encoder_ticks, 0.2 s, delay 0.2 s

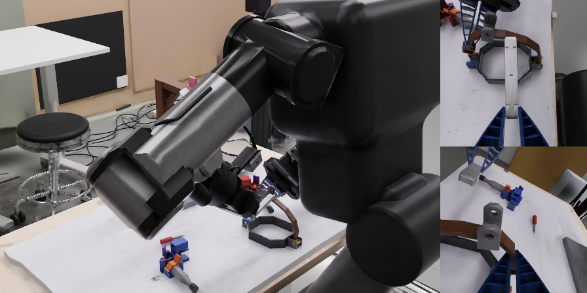R joints -48 -57 103 -74 155 50 78, 284 -88 78, 13 93 -33, 88 5 48, 5. L joints -16 58 -52 -127 -119 -41 -58, 203 32 114, 7 -70 -71, -99 -11 0, 14. Camera -554 884 768, 65 -65 -40, -71 -70 0
1507,1399,3215,1212,3815,2618,2940,5,1860,2704,1456,600,688,1582,1389,14

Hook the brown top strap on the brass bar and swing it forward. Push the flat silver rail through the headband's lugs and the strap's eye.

1507,1419,3198,1252,3860,2628,3021,0,1860,2704,1456,600,688,1582,1389,0
